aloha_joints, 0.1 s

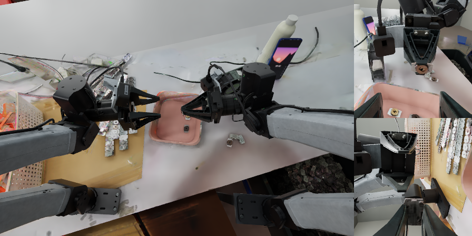R joints 20 94 36 31 -75 65, 249 -15 158, -11 99 -12, -1 -12 -99, 16. L joints -10 83 21 49 70 7, 250 72 167, 16 -98 -7, -98 -17 8, 53. Camera 56 -4 554, 39 4 -92, 5 -100 -2
[-0.179, 1.449, 0.359, 0.863, 1.223, 0.126, 0.54, 0.352, 1.637, 0.626, 0.543, -1.302, 1.138, 0.16]

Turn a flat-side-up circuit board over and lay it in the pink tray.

[-0.207, 1.568, 0.357, 1.142, 1.277, 0.033, 0.53, 0.385, 1.714, 0.551, 1.051, -1.251, 1.472, 0.10]
